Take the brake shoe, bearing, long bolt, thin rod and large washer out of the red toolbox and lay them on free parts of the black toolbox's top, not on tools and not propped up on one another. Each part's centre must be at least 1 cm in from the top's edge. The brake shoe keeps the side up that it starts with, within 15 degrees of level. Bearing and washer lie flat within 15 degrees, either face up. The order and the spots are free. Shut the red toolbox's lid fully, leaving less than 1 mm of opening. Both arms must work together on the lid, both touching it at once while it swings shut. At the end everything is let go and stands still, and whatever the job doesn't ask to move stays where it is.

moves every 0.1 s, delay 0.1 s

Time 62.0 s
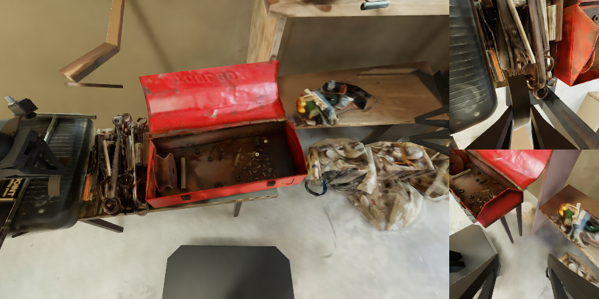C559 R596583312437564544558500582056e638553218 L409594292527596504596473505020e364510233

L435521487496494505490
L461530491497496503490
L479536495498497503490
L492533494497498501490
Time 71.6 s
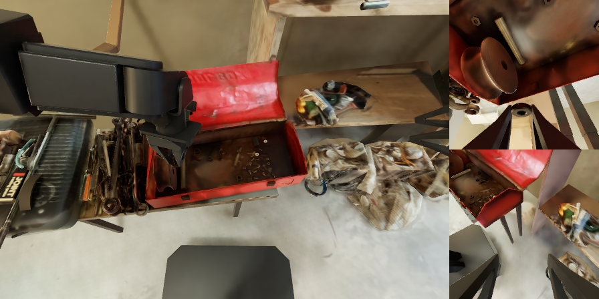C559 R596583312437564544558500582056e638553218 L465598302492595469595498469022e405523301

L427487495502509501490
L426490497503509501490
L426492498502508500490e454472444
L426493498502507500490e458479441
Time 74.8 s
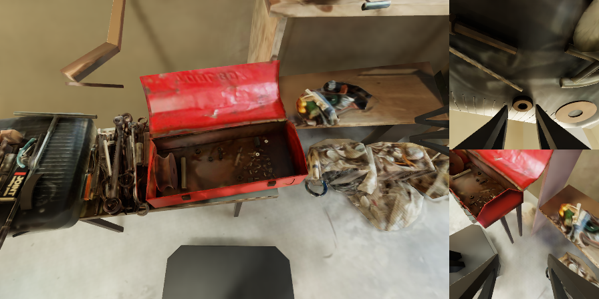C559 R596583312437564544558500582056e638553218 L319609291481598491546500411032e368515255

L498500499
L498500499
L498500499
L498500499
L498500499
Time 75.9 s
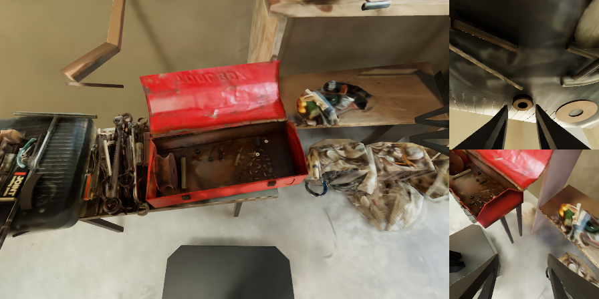C559 R596583312437564544557500582056e639553219 L319608289481597488545498411032e368514253

R470499508501494496500 L518456513506503496500
R460497510502492495500 L533454511507504494500
R450496512503490495500 L555469517509506493506
R443498513503488495500 L570486523508507493506
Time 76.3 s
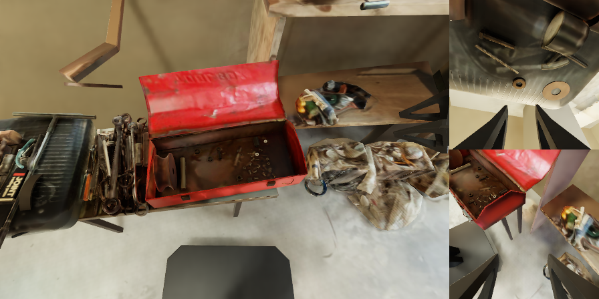C559 R586583317441570540552495585056e637555228 L329592293486599496546503411034e366509243

R438497513503488495500 L577494520505510494506
R440496514503488495500 L575495517505509494500
R440495513503488495500 L573495513504508495500
R441496514502489494500 L573495513504507495500
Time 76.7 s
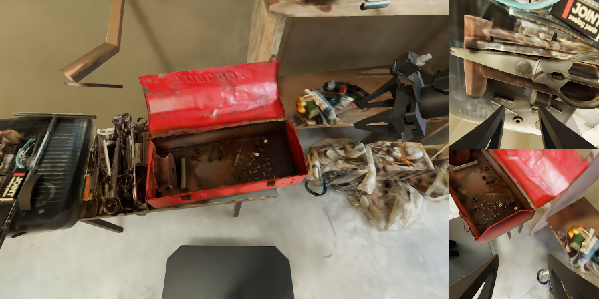C559 R566583323443575533539490591056e631562244 L357589301494600504540506408039e365508236

R440496513502488495500 L576496513504508495505
R441495514503488495500 L578497512504508494505
R443497516503489495500e472499553 L579497511503509494505
R445498519502489494500e472491554 L579497511503509494500
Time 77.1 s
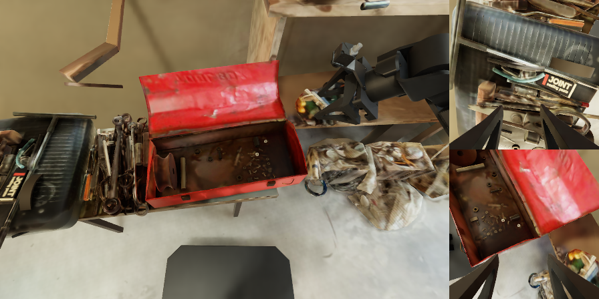C559 R544581329445579527525484596056e621566263 L383587307501599511538510408044e365508238

R452502524501489492500 L583497514504510494504
R452503531501490493500 L583497512503510494500e504512531
R455507535500491493500e462482552 L582496511503510494505e506516535
R460508539500491493500e463473550 L582495514505509493500
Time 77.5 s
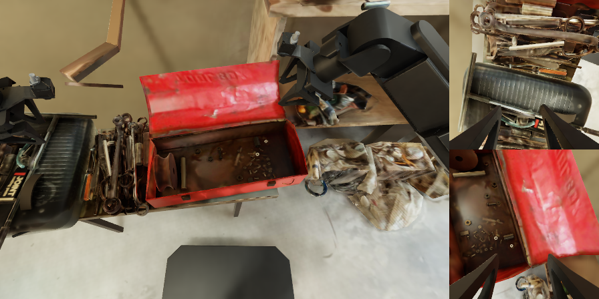C559 R526582339449583521509480598056e609561283 L411587313508599515533512406048e367511249

R471510544501492491500 L577493525506509494505
R471511547500493492500 L572495534506510493500
R470513546499493492500 L557499548505509493500
R472511548499493492500 L541502559505506494500
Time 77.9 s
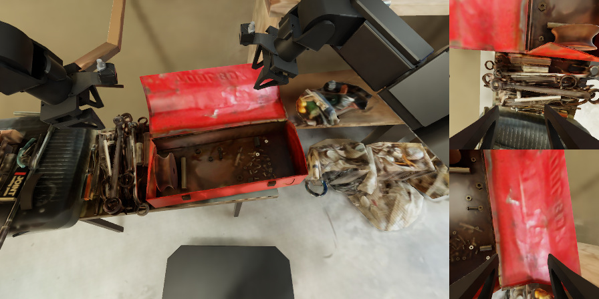C559 R515585356456588518492477597056e593552299 L439585325520596520522516404053e374516267

R476513542499494493504 L521505572505502496505
R479517537499496493500 L515505575505502495505e531517544
R482523524498498496500 L511509569505501496505e530519539
R484526516497501498500 L511516560504499495500
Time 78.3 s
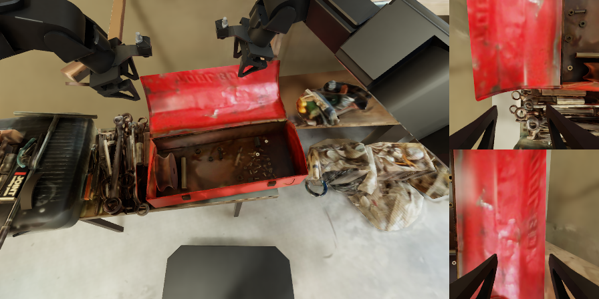C559 R506590370461591515483476596059e576544309 L448587352528592526518522404057e385521284

R487528508 L510528539
R488529505 L510534526
R488524503 L511533515
R489521502 L510531510
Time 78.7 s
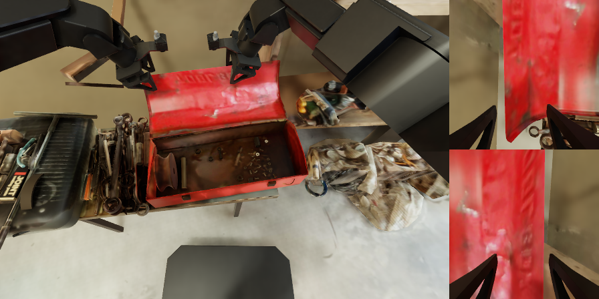C559 R502601372461591514483478596059e568543311 L452599363530591528519523404059e394527293

R493512501 L506518505
R496505500 L503508501
R497499501
R497499501 L502499501
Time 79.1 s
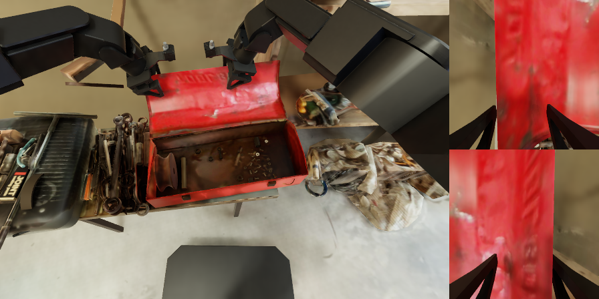C559 R501604373462591513483479596059e564543312 L453603364529592527519522404059e397530295

R497499500 L502499501
R497499500 L502499501
R496499500 L502499501
R496499500
R498499500
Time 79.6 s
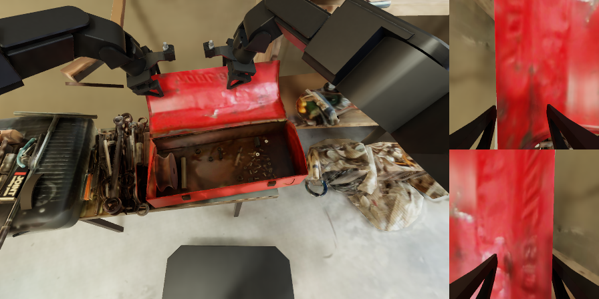C559 R501604373462592513482479596059e564542312 L453604364529592527519522404059e397530295

hold
hold
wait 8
R501498498 L500498497
R501495496 L501495494
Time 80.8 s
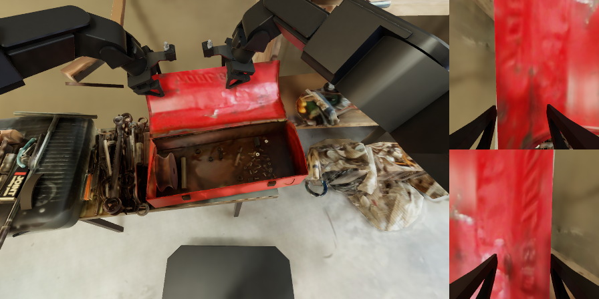C559 R501604373464592514483479596059e564542312 L453603365529592527519522404059e397530295

R499485491499499502493 L502485489499500500492
R500475489499500503493 L505475486498501499492
R504471484499500502484 L503468482499501499483
R505470477498499502489 L501467475499501499488
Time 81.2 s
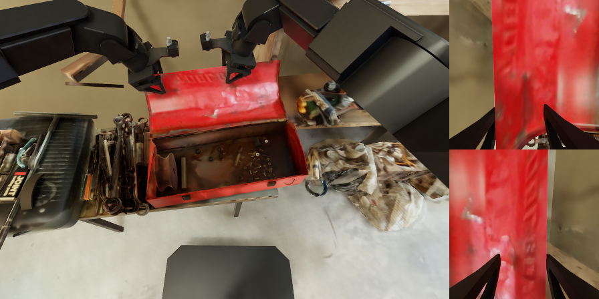C559 R501595369464593512485481597047e568544311 L456596361528593525520520404046e395527294

R505472470499498502481 L505470463499502499483
R506477465500498502487 L507474457500502499490
R507482461503497501478 L509479452502504499485
R507488459506496501486e539504487 L510486449504504500491
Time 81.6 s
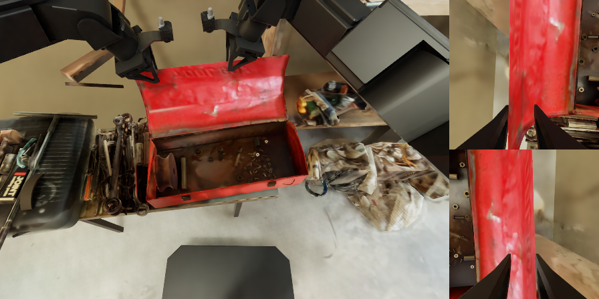C559 R503581360463592513487481597021e579547307 L457583351529591529522523405025e388523287

R508495455506496501487e541501486 L511493444504504501494e478508472
R510500450506495499495 L512499438504505502500e480512473
R509505449505495499500 L513505436503505501507
R509510448504496500505e532507482 L514509435502505501507
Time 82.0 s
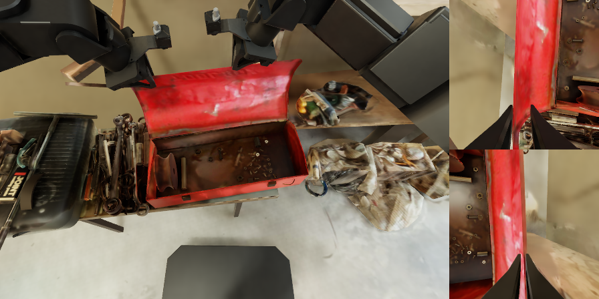C559 R506575346461589522486471595005e591547303 L460577336527588539522534409023e381524279

R508515449503497500511e530505482 L513516435501505501511
R510517448505495498509 L513520435500505502507
R509520449504496499510 L513525436499505502508
R509522449503497500507e522513480 L512529437497505501500
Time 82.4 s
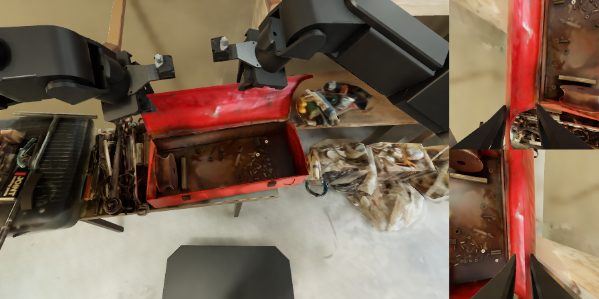C559 R508577331459587529486463592019e601549296 L463578321525583549521545413037e377528273

R508525452502498500510e521510481 L510533439495505501506
R510525454502497498507 L508535443495504502500e499529488
R507525458501497500511 L506537447495503502505e500532489
R506523461502497500507 L504537454495501501500
